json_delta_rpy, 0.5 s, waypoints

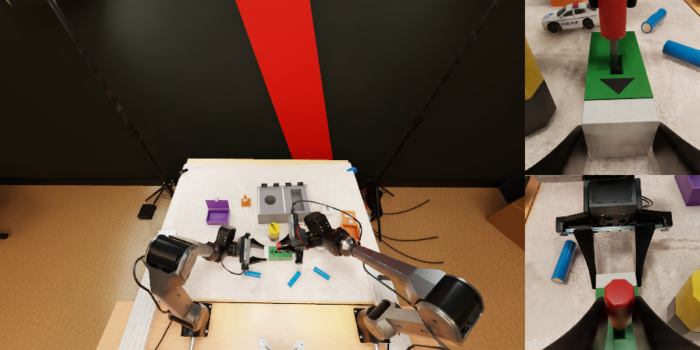R 221 1 99, 1 81 -59, 100 -1 0, 17. L 218 70 24, 1 -91 -41, -100 -1 0, 44. Camera -68 43 876, 63 4 -77, 2 -100 -3

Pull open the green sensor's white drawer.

{"right": {"position": {"x": -1.7, "y": 0.6, "z": -0.6}, "rotation": {"roll": 0.0, "pitch": -0.9, "yaw": -5.0}, "grip": 0.00}, "left": {"position": {"x": 0.1, "y": 0.0, "z": 0.0}, "grip": 0.00}}
